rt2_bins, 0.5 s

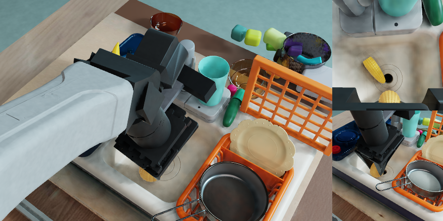R 222 28 16, 32 -2 -95, -6 -100 0, 34. Camera 17 -154 552, 48 34 -81, 58 -81 0

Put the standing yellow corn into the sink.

0 127 128 118 128 127 128 255
